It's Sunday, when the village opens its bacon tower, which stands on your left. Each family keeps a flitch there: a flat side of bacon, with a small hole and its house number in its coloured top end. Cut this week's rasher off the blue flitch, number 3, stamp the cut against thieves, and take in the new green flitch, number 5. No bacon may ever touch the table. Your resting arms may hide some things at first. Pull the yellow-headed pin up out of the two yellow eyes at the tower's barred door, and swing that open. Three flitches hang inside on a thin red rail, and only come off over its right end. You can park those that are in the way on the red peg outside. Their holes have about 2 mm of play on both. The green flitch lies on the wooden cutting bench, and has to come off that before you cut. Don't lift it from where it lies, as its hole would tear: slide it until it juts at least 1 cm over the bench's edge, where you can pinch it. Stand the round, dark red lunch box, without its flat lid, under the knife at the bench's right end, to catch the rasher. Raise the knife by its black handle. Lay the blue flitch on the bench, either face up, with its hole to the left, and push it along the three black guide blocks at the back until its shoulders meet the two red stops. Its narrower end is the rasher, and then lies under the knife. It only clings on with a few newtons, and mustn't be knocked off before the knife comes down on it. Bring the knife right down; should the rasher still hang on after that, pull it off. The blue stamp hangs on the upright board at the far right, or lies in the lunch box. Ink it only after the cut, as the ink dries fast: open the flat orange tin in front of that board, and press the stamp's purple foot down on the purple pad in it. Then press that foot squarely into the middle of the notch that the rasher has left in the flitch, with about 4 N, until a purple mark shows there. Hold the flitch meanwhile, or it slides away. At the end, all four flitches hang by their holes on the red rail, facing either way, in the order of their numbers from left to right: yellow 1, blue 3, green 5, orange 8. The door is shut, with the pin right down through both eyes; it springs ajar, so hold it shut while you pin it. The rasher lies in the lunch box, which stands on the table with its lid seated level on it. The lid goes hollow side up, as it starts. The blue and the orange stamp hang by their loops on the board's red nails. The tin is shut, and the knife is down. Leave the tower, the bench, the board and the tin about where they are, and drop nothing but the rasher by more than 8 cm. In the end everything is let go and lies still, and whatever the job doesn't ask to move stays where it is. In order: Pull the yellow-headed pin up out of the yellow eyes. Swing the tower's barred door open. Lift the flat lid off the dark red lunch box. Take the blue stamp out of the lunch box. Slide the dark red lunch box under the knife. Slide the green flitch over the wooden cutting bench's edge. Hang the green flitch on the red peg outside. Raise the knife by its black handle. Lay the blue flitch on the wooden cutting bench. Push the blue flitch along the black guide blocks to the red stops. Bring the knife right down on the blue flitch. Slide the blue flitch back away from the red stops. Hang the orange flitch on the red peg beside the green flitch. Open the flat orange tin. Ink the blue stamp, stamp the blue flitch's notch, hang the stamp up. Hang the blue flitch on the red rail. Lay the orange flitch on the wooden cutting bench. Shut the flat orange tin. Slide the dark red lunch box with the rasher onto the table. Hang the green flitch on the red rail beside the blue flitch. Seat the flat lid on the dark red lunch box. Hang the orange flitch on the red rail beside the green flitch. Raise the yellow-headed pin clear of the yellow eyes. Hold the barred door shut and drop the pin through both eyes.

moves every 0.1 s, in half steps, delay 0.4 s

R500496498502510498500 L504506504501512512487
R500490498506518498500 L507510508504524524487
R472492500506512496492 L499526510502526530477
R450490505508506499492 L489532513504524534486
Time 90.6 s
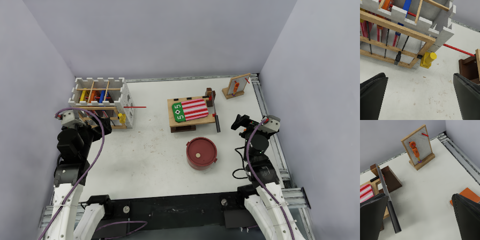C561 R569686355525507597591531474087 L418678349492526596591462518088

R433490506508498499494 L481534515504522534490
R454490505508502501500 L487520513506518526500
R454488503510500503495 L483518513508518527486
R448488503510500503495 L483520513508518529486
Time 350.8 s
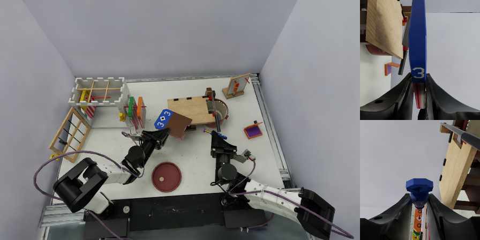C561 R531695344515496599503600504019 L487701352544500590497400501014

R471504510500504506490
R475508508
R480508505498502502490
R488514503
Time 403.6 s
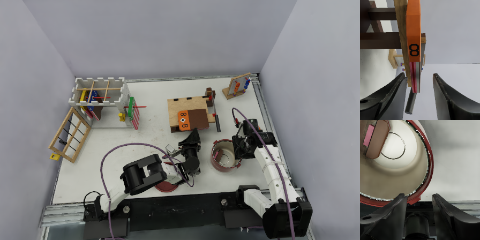C561 R566724322499596529600500504033 L516715353486498599501400498034

R494490536516502505500 L417496489495504554500
R494492528512500503500 L428506491495504550500
R497496518508500503500 L426500493495504552500
R497498510 L426502493494508556500
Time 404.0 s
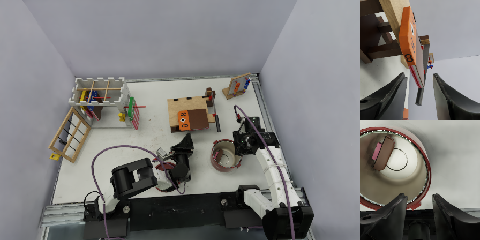C561 R565720328498592540600501501033 L506709347487496599517401498034

L414510494492508566500
L410508498494508568500
L418514501492510570500
R500502496 L422526499491510576500
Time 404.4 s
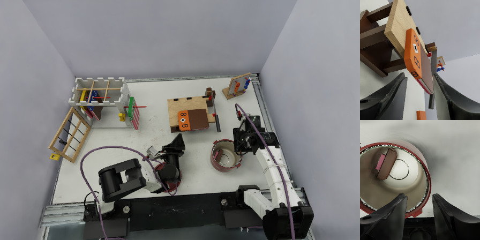C561 R565719331498589545600502501033 L494708346489496599538407500034

R502502496 L424530499489512577500
R500502496 L426532499487512579500
L426534499487512579500
R500502496 L428536499487512577500
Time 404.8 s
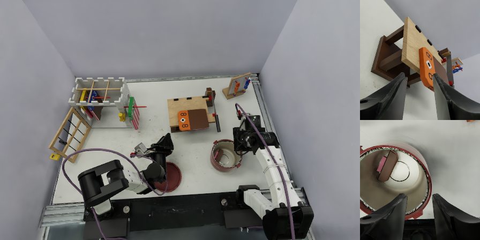C561 R565719332497589545600503501033 L481705346491494599559419500034

R502502496 L432542504487514577500
R502502496 L433546506487516577500
L437544514487516575504
L443542518489516571500
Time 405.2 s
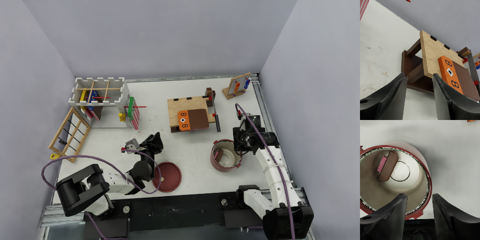C561 R565719332497589545600503501033 L469704347494493600579438500034

L446546525489514571506
L448552529489514571500
L452550537488512559500
L455548543489508547500
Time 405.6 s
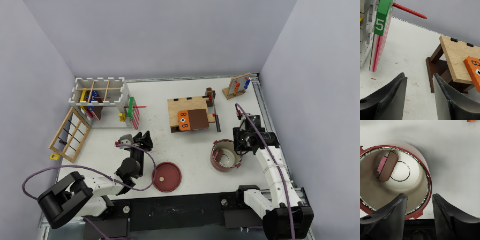C561 R565719332497589545600503501033 L457704351498492600593463499037

L476546531488508531500
L490536533489508519500
L500516538495506510500
L495510544496502506500
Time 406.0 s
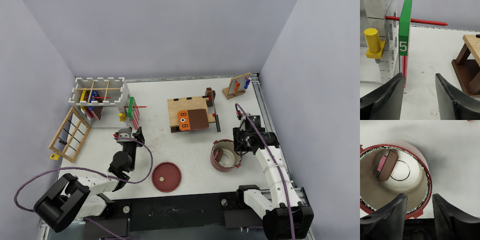C561 R565719331497589545600503501033 L447707357500493600599488500040

L495518540494502506500
L498514532
L498514528
L500516524
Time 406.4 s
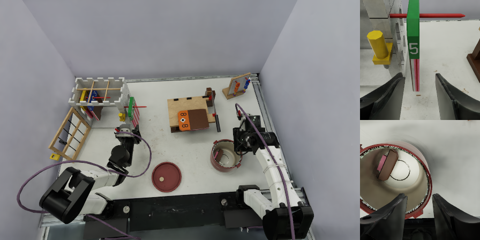C561 R565719331497590545600503501033 L445710363501497600600496499040

L501518518
L499516516496500502500
L495516516
L493514518496496502500
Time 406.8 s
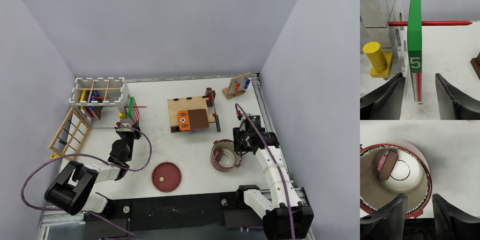C561 R565719331497590545600503501033 L445710368501497600600496499040

L493510516
L495508510
L494512506
L494516502
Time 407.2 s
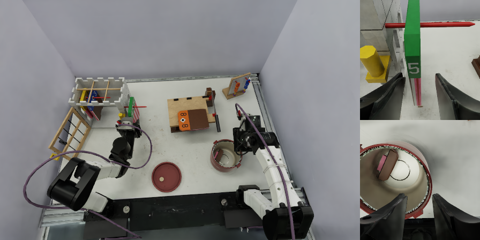C561 R565719331497590545600503501033 L445711370501498600600497499040

L494516502
L494516502
L494514502
L496510502
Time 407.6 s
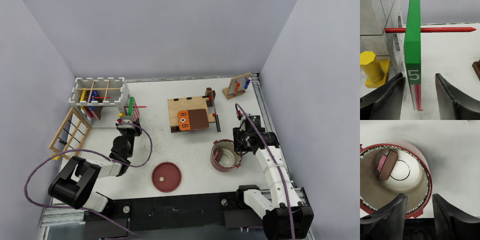C561 R565719331497590545600503501033 L445710371501497600600496499040

L498506500
L500504500
hold
hold
L500502500500500500460
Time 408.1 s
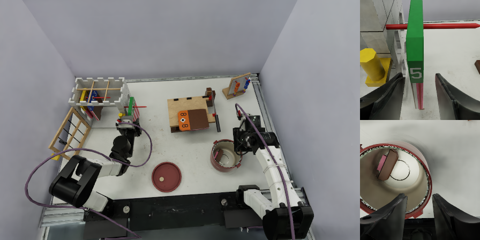C561 R565719331497590545600503501033 L444712371500499600600497500040

L500502500500500500460
L500502500500500500474
L500502500500502500487
L502502500500502500487
L500502500500502500487
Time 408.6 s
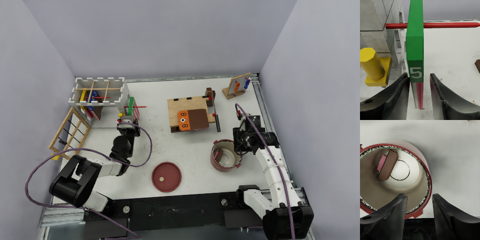C561 R565719331497590544600503501033 L444712371500499600600497500014

L500502498498500500490
hold
L502500498498496500490
L506496498
L518494497
L528492498500494500490
L538494498
L546494499
L548494499
L548494499
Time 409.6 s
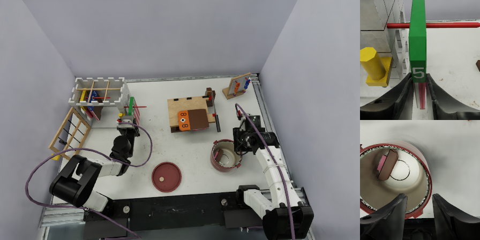C561 R565719331497590544600503501033 L444712371498499600600497502014

L548494499
L548494497
L548494497
L548494497500500500490
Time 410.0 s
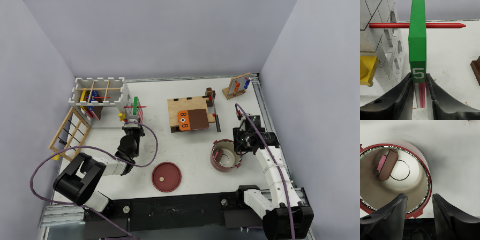C561 R565719331497590544600503501033 L451712372497500600600497503014

L536494496
L532494496
L528494496
L532494496
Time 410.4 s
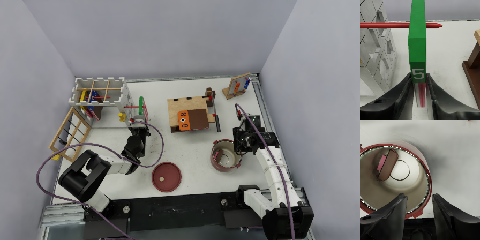C561 R565719331497590544600503501033 L457712372497499600600498503014

L530494496
L528494496502502498490
L528492496502504498490
L532492496
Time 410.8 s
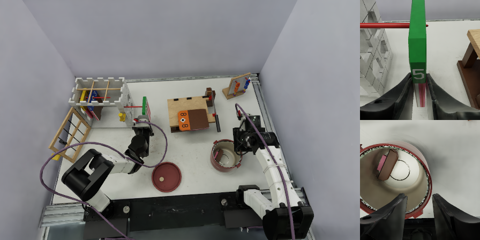C561 R565719331497590544600503501033 L461712372496500600600498504014

L534492496502506498490
L528490496502506498490
L518486497
L514476499506502494490
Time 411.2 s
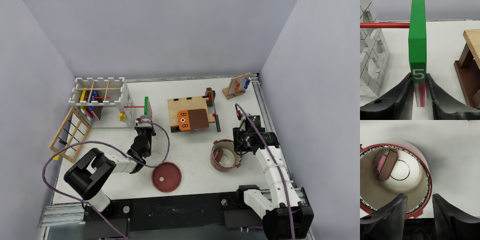C561 R565719331497590544600503501033 L463712372496500600600498504014

L514472499508502493490
L514470499508502493490
L512470499508502493490
L510472501508500493490
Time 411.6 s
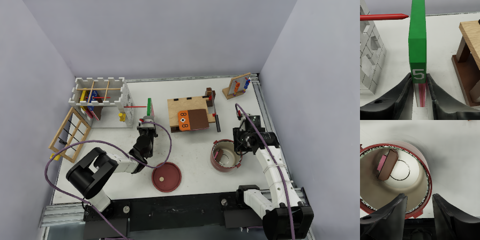C561 R565719331497590544600503501033 L465715371498503600600500502014

L504474502506500494490
L502476502506500494490
L500480500506500494490
L498482500504500496490
